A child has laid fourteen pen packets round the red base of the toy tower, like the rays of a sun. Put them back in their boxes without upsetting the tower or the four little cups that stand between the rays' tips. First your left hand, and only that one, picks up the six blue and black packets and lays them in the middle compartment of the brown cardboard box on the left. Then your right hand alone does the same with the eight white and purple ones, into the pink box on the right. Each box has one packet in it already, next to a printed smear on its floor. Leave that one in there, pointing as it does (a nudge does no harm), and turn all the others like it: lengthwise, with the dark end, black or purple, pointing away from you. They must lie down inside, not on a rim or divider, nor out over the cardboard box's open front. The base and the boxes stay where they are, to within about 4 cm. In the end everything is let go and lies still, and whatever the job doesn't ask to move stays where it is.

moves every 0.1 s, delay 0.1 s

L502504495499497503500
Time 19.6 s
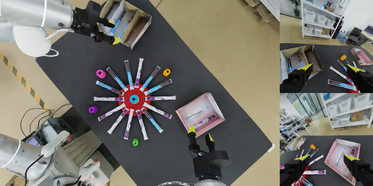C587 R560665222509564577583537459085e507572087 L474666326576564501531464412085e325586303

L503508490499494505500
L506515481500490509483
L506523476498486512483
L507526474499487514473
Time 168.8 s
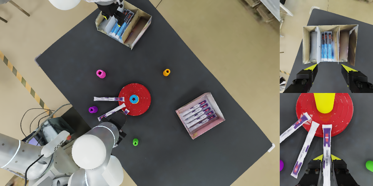C587 R472705225509599510580498440016e469558132 L469678345500600500586500449059e364578286

R517454508502503501490
R520458507502504501490
R526468504502504501490
R531477500501504502490
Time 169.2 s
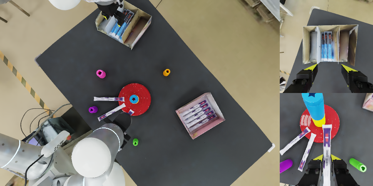C587 R480691226509599510578499437016e474555121 L469678345500600500586500449059e364578286

R536487495500505502490
R539493494500505501490
R539497493500505501490
R539499493500505501490
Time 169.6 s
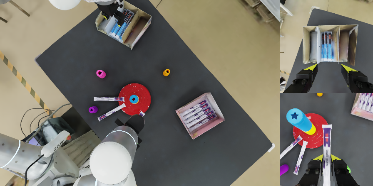C587 R493688223508599509574500433016e479556116 L469678345500600500586500449059e364578286

R540499495499505501490
R541500497499505501490
R541500503500505502490
R541501504500505502490
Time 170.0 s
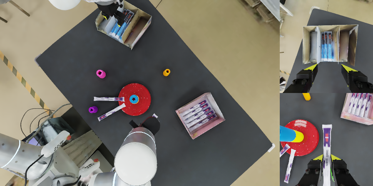C587 R507688222507600507571500430016e484558115 L469678345500600500586500449059e364578286

R541501507500506501490
R540502508499505501490
R539503509499504501490
R539503510500505501490
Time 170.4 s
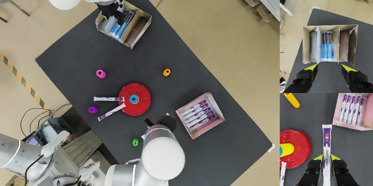C587 R522689224506600505567500426016e488562118 L469678345500600500586500449059e364578286

R539503509500505501490
R539503509499505501490
R539502509500504501490
R539502511500504501490
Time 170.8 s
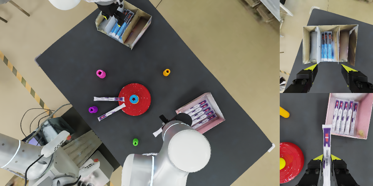C587 R536690226504600503563500422016e492566123 L469678345500600500586500449059e364578286

R539502509500505501490
R539502510500505501490
R539502510500504501490
R539503511500504501490
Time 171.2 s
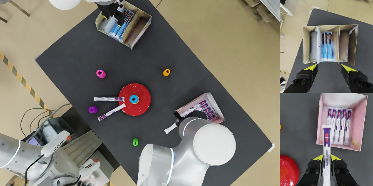C587 R550692229502600502558500419016e497572128 L469678345500600500586500449059e364578286

R539503511500504501490
R539503511500504501490
R525501508500503500490
R522501507500503500490
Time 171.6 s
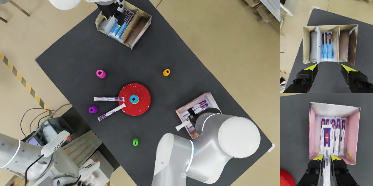C587 R563693231501600501554500416016e500578133 L469678345500600500586500449059e364578286

R520502507500503501490
R519502506
R517503505
R514503505500501500490
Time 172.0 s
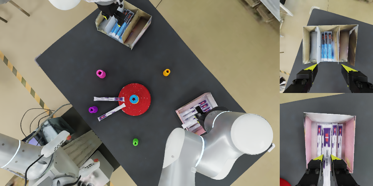C587 R570693233501600501552500415016e503582137 L469678345500600500586500449059e364578286

R512503505
R510503504
R508503503
R506503503
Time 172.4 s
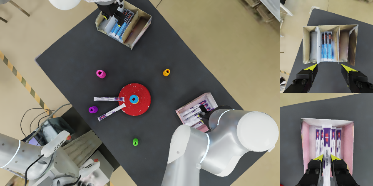C587 R574695234501600501551500414016e504585139 L469678345500600500586500449059e364578286

R505503503
R505503503
R505503502
R505503502
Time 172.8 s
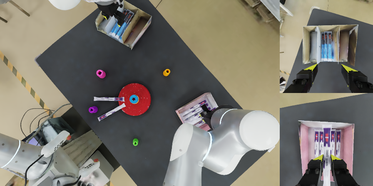C587 R576696234501600501551500414016e505587140 L469678345500600500586500449059e364578286

R503502502
R500501502
R499500502
R499499502
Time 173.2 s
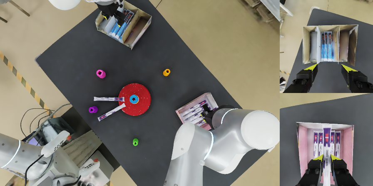C587 R577696234501600501551500414016e505588140 L469678345500600500586500449059e364578286

R499500502
hold
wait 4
R499504500
R498508500500501500490
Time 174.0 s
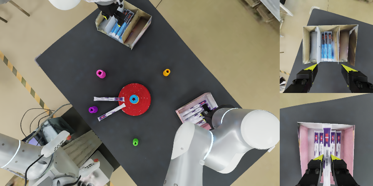C587 R577696235501600501551500414016e505588141 L469678345500600500586500449059e364578286

R498518499
R498526498
R499529496
R499526495
